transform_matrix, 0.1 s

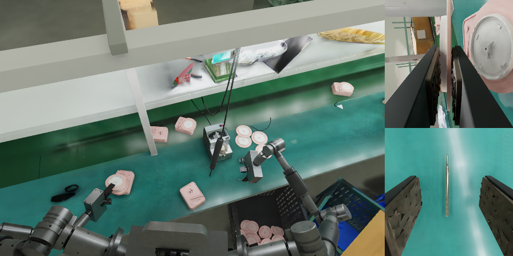R 431 -314 54, -1 18 -98, 100 8 0, 44. L 300 392 116, 90 -32 -31, -30 10 -95, 7. Camera -98 -49 1263, 57 3 -82, 6 -100 0
right matrix: -0.079 0.997 -0.014 0.431 0.980 0.080 0.180 -0.314 0.180 0.000 -0.984 0.054; gripper: 0.044
left matrix: -0.331 -0.298 0.896 0.300 -0.944 0.100 -0.315 0.392 0.004 -0.949 -0.314 0.116; gripper: 0.007

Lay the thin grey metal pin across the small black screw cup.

right matrix: -0.072 0.997 -0.012 0.430 0.984 0.073 0.164 -0.315 0.164 0.000 -0.986 0.049; gripper: 0.020
left matrix: -0.333 -0.298 0.894 0.300 -0.943 0.104 -0.317 0.392 0.001 -0.949 -0.316 0.112; gripper: 0.006
